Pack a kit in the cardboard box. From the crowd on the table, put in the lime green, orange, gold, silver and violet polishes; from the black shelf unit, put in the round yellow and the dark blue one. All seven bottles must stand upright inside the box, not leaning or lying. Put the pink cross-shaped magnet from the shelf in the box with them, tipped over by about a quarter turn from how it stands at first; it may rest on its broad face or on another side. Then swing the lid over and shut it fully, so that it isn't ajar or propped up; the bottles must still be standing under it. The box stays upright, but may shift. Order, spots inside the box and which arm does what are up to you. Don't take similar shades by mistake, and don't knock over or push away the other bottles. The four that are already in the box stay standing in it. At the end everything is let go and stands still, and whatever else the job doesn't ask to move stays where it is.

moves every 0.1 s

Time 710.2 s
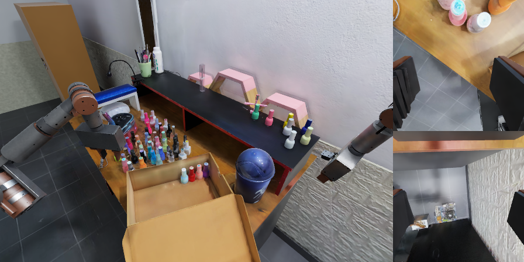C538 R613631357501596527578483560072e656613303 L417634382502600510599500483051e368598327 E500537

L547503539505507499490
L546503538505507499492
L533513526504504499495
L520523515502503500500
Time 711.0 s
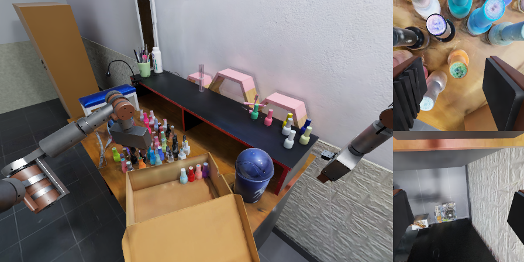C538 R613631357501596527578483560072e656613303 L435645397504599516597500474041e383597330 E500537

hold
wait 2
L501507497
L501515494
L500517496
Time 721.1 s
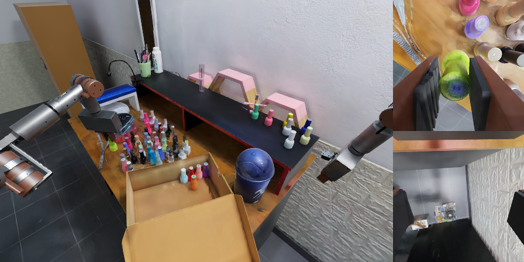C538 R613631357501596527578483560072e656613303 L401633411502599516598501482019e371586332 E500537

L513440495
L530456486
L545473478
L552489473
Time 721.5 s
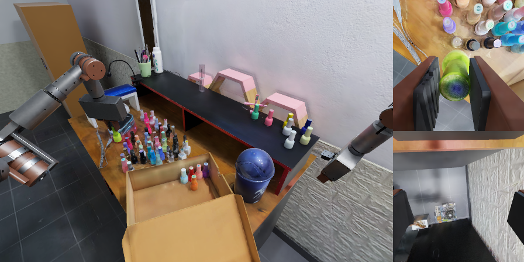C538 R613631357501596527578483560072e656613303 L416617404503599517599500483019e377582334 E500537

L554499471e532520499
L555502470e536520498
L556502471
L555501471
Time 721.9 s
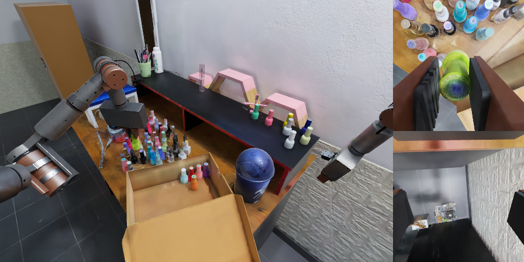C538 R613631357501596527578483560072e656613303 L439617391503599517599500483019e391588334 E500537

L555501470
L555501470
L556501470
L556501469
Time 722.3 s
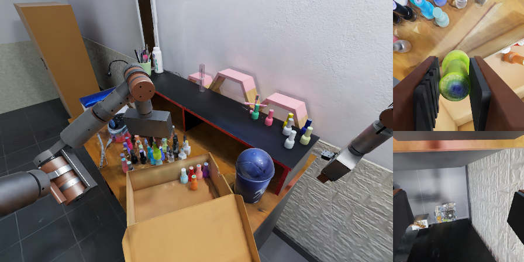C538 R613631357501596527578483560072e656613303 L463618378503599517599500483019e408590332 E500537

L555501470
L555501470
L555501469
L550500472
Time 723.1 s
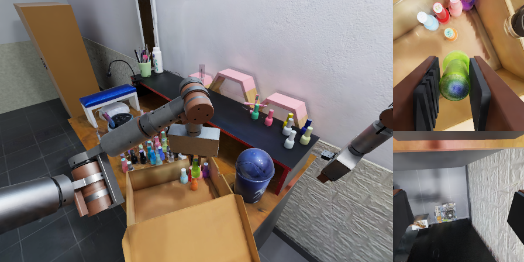C538 R613631357501596527578483560072e656613303 L498619359502599516598501482019e432586325 E500537

L502500498
hold
hold
L499514500
L498528500
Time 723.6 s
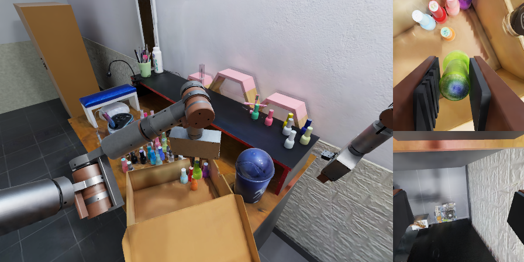C538 R613631357501596527578483560072e656613303 L499623358503599517598500482019e432588325 E500537

L498543500
L499553499
L498551499
L498545499e490520495
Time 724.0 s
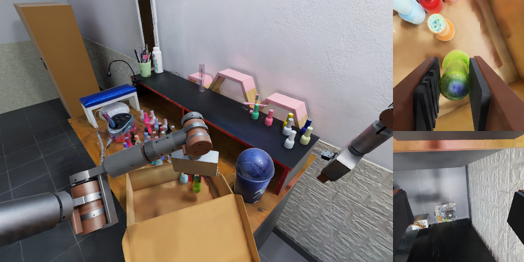C538 R613631357501596527578483560072e656613303 L499643358503599517598500483019e428599322 E500537

L498533499e492514497
L499522499
L500515499
L499512499
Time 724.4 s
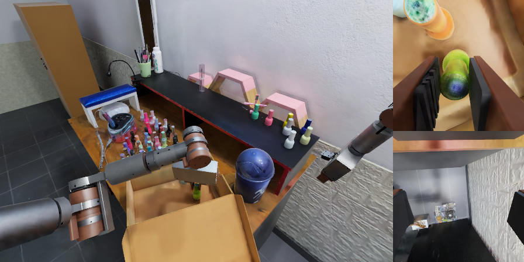C538 R613631357501596527578483560072e656613303 L498652358503599517598500483019e427603321 E500537

L499507500
L500502500
L500501500500500500518
L500501500500500500518
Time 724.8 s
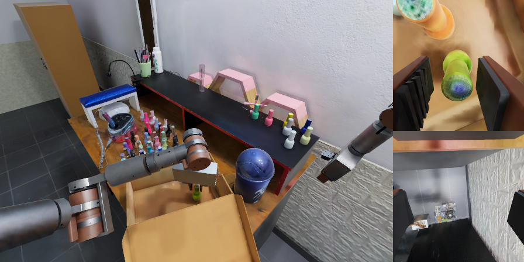C538 R613631357501596527578483560072e656613303 L498654358503599517599500483034e426604320 E500537

L500500500500501500506
Le502504497
Le502504497
hold
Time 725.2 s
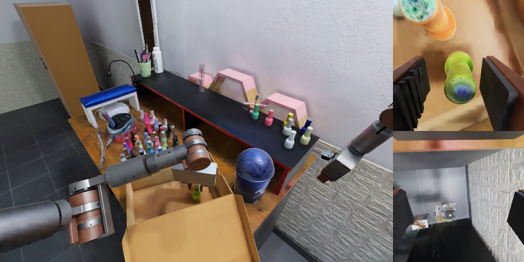C538 R613631357501596527578483560072e656613303 L498654358503599517598500482037e427605320 E500537

hold
hold
hold
L500485500
L500469500
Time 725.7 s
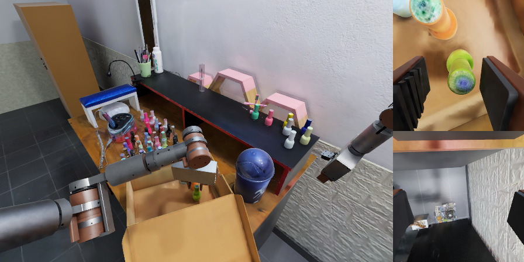C538 R613631357501596527578483560072e656613303 L497650358502599517598501482037e427603321 E500537

L499455502
L498446504
L482458516502499499500
L467473526503498499500
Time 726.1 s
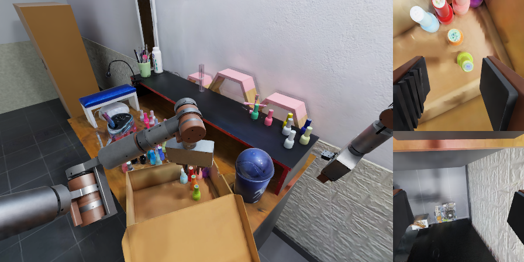C538 R613631357501596527578483560072e656613303 L492631363503598518599500483037e425595325 E500537

L457489532503498500500
L452499536503499500500e457499514
L450503536502498500500e456500512
L449502536503498500500
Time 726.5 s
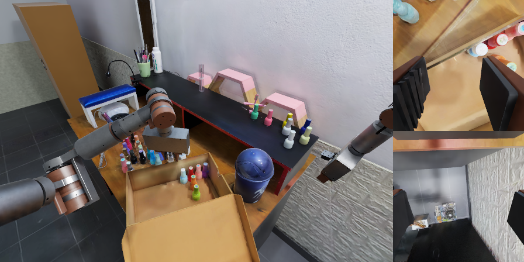C538 R613631357501596527578483560072e656613303 L472630378503597522599501485037e408594330 E500537

L449502537503498500500
L450503536502498500500
L451502535502498499500
L450502536503498500500
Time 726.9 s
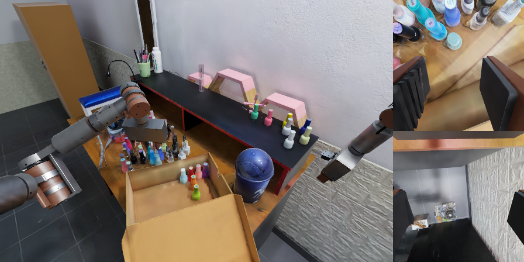C538 R613631357501596527578483560072e656613303 L451631393503596526599500487037e392593332 E500537

L450502535503498500500
L450502535503498500500
L450502536503498500500e477498499
L451502535502498500500e481497499
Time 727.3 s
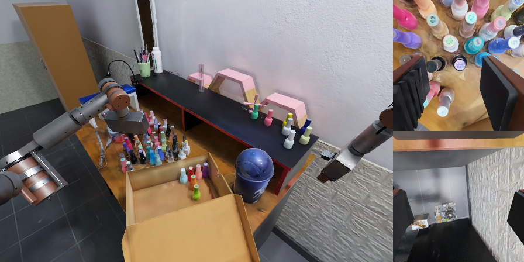C538 R613631357501596527578483560072e656613303 L430632409503595531599501489037e381592332 E500537

L452503534502498499500
L451503534503498499500
L465514524
L479525513
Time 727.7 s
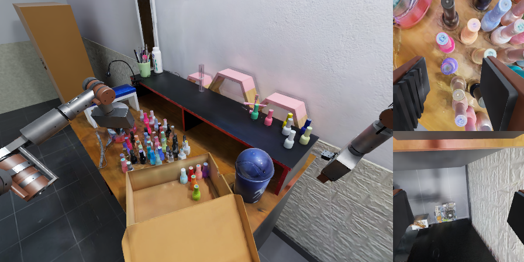C538 R613631357501596527578483560072e656613303 L413636421503594534600500491037e374590332 E500537

L490524505
L497519501
L500510500
L500503499
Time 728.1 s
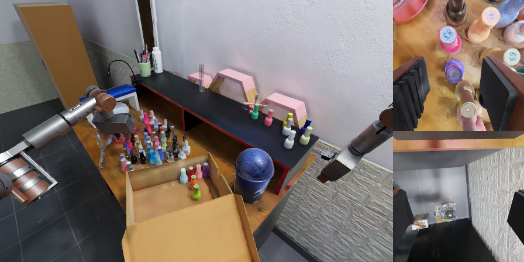C538 R613631357501596527578483560072e656613303 L411643422503594533600500491037e374593331 E500537

hold
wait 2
L499506499501500500506
L497512498501500500506
L498516498
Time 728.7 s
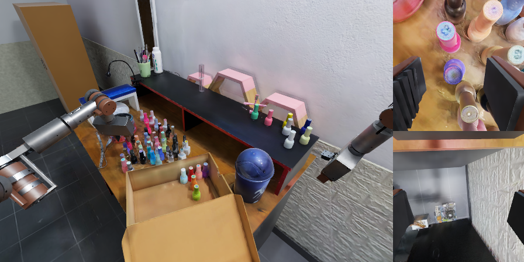C538 R613631357501596527578483560072e656613303 L411646422504594534600500490043e373595330 E500537

L500517499
L500518499499500500487
L499519499499500500487
L500512499500500500477
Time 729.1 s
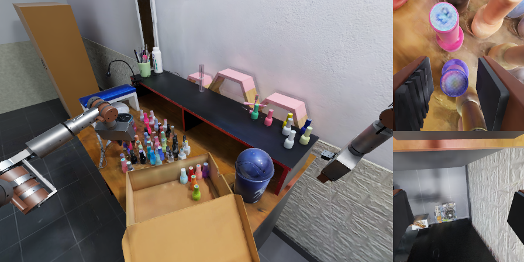C538 R613631357501596527578483560072e656613303 L410653422503594534600499491025e374598329 E500537

L500505499500500501480
L500502500500500501493
L500501500500500500493
L500500500500500500493
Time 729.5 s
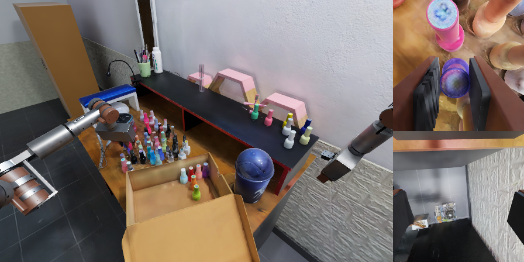C538 R613631357501596527578483560072e656613303 L410654422503594534600500491019e374597329 E500537

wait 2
L500486500
L500471500
L501455501
L500444501
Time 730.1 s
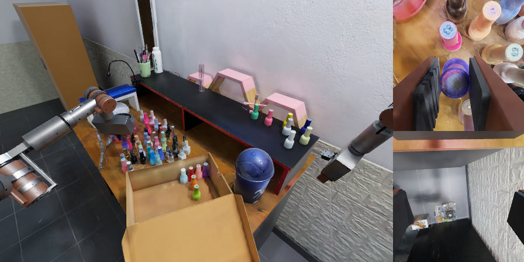C538 R613631357501596527578483560072e656613303 L411640421502594533600501490019e374592331 E500537

L504441498
L509441495
L523455485
L536468474
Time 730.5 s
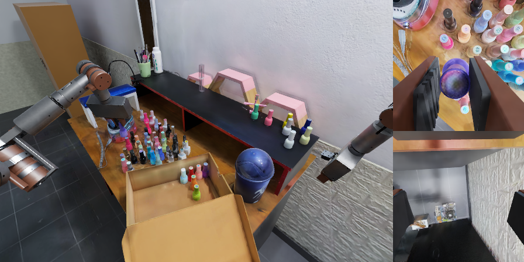C538 R613631357501596527578483560072e656613303 L417619416502594534600501491019e376584334 E500537

L544485468
L547497466e526519498
L547502464e530521497
L549502464
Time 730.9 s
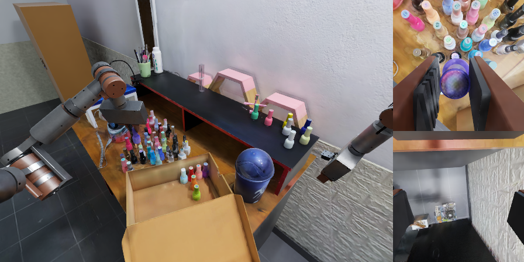C538 R613631357501596527578483560072e656613303 L437617401502594534600501491019e387590333 E500537

L548501465
L549501463
L548501464
L548502464
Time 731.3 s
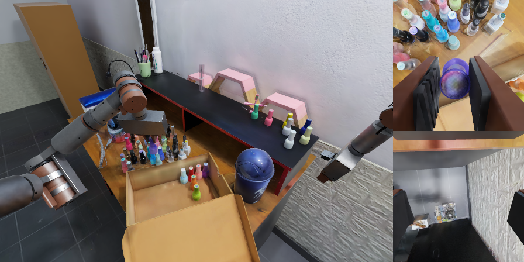C538 R613631357501596527578483560072e656613303 L458617385502594534600501491019e400594332 E500537

L548501464
L548501463
L543501467
L538501471
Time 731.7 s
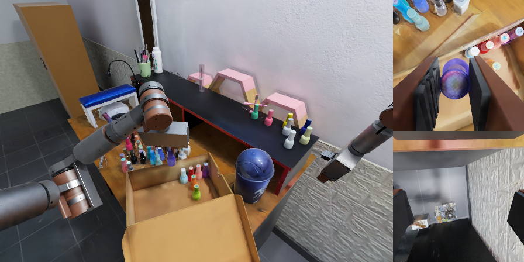C538 R613631357501596527578483560072e656613303 L477618370503594534600501491019e415596328 E500537

L527500480
L517500488
L508500494e502495501
L502500498e497495503
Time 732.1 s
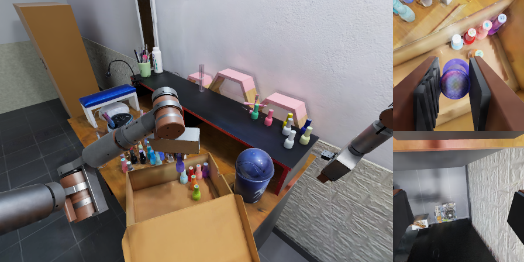C538 R613631357501596527578483560072e656613303 L483618365503594534600501490019e420595327 E500537

hold
hold
hold
L500514501
L500529501
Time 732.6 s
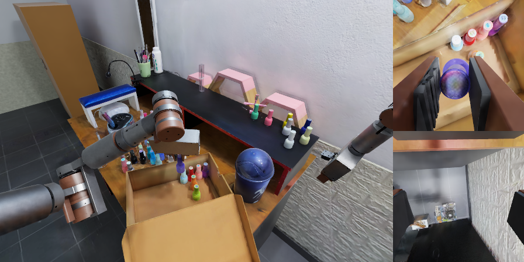C538 R613631357501596527578483560072e656613303 L484622366503594534600500490019e419597326 E500537

L499543499
L499553499
L498551499
L498546499
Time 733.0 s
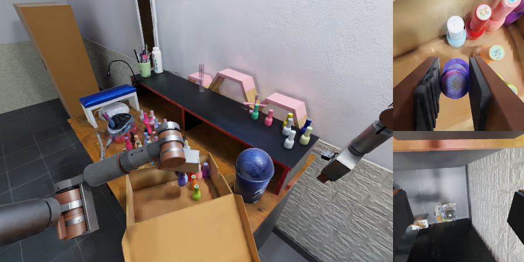C538 R613631357501596527578483560072e656613303 L484643366503594534600500490019e415608322 E500537

L499533499
L499522499e501517489
L499515500e503515489
L500512498
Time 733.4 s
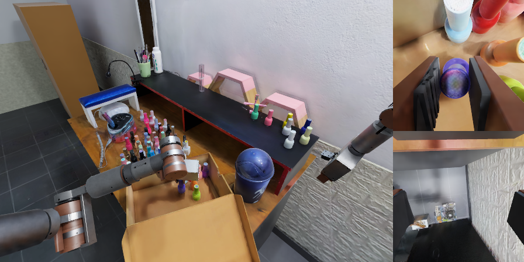C538 R613631357501596527578483560072e656613303 L483652366502594534600501491019e414614319 E500537

L500507499
L500503500
L500501500500500500518
L500500500500500500518e504505495
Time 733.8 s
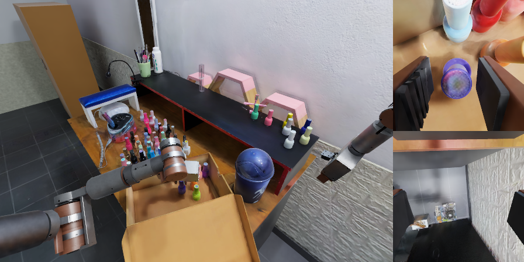C538 R613631357501596527578483560072e656613303 L483653366503594534600501491034e414615318 E500537

L500500500500500500505e504505495
hold
hold
hold
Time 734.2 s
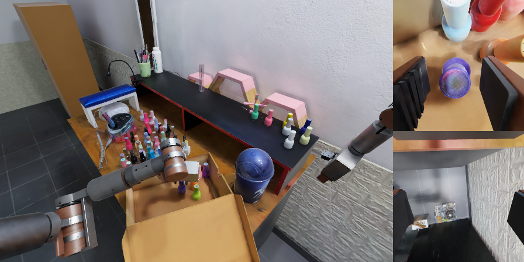C538 R613631357501596527578483560072e656613303 L483653366503594534600500491037e414616317 E500537

hold
hold
hold
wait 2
L500484500
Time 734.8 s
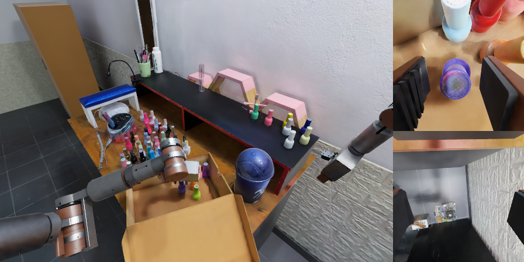C538 R613631357501596527578483560072e656613303 L483652366502594534600501491037e415615318 E500537

L500468500
L499454502
L497445504500499499500
L480459516500493499500
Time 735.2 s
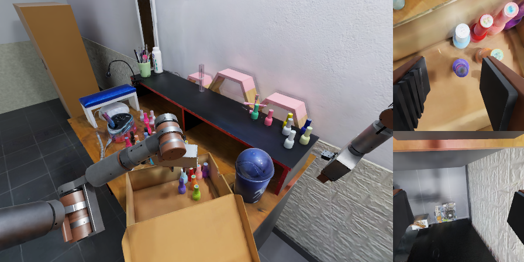C538 R613631357501596527578483560072e656613303 L481633367502594534600500493037e417607322 E500537

L463475526501489500500
L454490531501487500500e470489514
L450499534500486500500e466492512
L447502535500485500500
